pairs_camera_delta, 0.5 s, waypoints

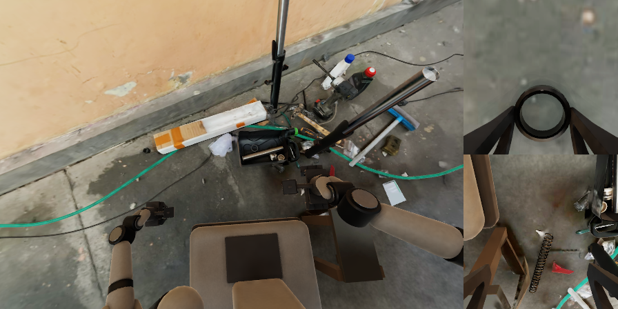R 257 118 637, -3 27 96, -4 -96 27, 89. L -318 278 878, 30 24 92, 7 96 -28, 50. Camera 946, 4 -29 -96

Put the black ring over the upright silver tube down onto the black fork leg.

R: position x=-19 y=-20 z=-6 rotation rx=-3.6 ry=-4.3 rz=+3.5 grip=+1 | L: position x=+8 y=-14 z=-39 rotation rx=+0.8 ry=+1.3 rz=-0.1 grip=-42
